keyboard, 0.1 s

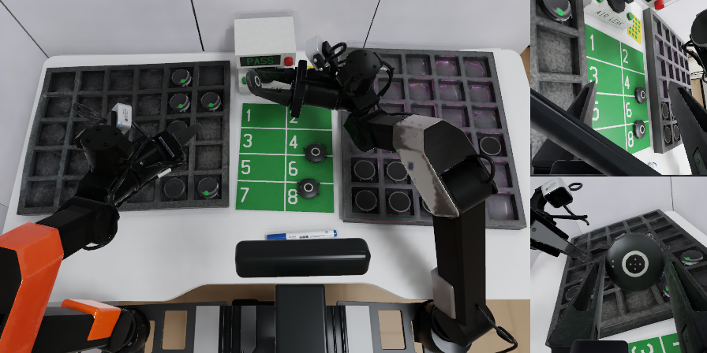R -20 595 410, -99 -6 15, 13 26 96, 46. L -154 634 329, 57 38 73, 62 -78 -8, 59. Camera 790, -1 94 35, 100 2 0

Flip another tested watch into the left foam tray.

R> a5 r9 s3 q2 j3 x11 L> d11 r13 w12 k2 q1 l11 z2
